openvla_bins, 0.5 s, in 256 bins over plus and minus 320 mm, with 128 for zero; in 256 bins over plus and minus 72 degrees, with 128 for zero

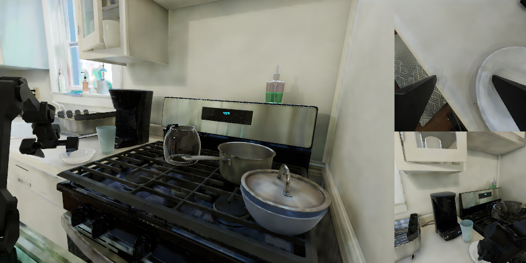R -601 100 815, -26 65 72, 93 -4 37, 86. Camera 319, 4 -98 -21

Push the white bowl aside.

116 128 128 128 124 127 255
